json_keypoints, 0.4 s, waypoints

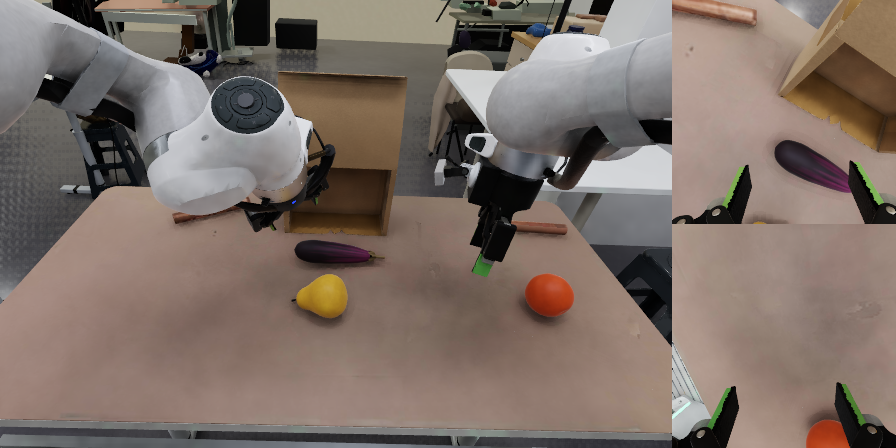R 395 -223 131, -13 13 -98, 95 -28 -17, 88. L 494 102 142, 58 -4 -82, 45 -82 35, 88. Camera -64 33 559, 78 -2 -62, 1 -100 4
{"right": {"points": [411.1, -239.3, 249.1, 344.3, -208.1, 140.1, 446.1, -238.1, 122.3]}, "left": {"points": [424.5, 106.5, 239.6, 517.9, 57.9, 160.8, 469.6, 146.2, 122.6]}}

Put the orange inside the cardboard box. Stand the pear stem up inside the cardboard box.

{"right": {"points": [390.4, -335.3, 245.0, 348.7, -295.8, 126.7, 431.6, -364.3, 123.6]}, "left": {"points": [414.6, 110.4, 243.4, 492.6, 55.1, 153.1, 415.0, 117.4, 112.1]}}
